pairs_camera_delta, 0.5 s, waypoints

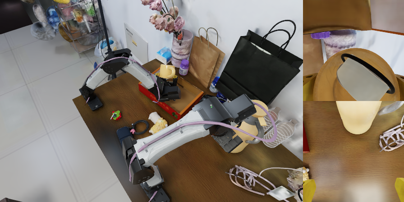R 246 112 660, 36 30 88, 57 68 -46, 94. L 89 -152 1091, 20 -74 65, -98 -15 13, 82. Camera 909, 0 -59 -81

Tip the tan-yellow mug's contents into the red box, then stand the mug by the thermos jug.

R: position x=+0 y=+0 z=+0 | L: position x=-6 y=-17 z=+9 rotation rx=+2.0 ry=-17.2 rz=+9.4 grip=-15
